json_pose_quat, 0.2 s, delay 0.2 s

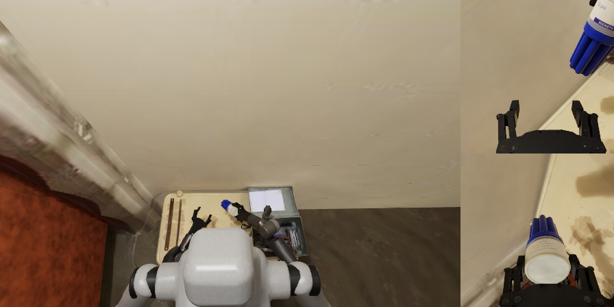R 337 -49 220, 51 56 -65, -70 -17 -70, 61. L 338 119 183, 89 -45 -5, -40 -73 -56, 72. Camera -15 -25 1447, 50 0 -87, -1 -100 -1
{"right": {"position": [0.337, -0.049, 0.220], "rotation": [0.414, -0.762, 0.494, -0.068], "gripper": 0.061}, "left": {"position": [0.338, 0.119, 0.183], "rotation": [0.042, -0.625, 0.366, -0.688], "gripper": 0.072}}

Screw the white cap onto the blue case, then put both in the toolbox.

{"right": {"position": [0.322, -0.109, 0.232], "rotation": [0.382, -0.845, 0.369, -0.065], "gripper": 0.020}, "left": {"position": [0.336, 0.132, 0.189], "rotation": [0.028, -0.643, 0.361, -0.675]}}
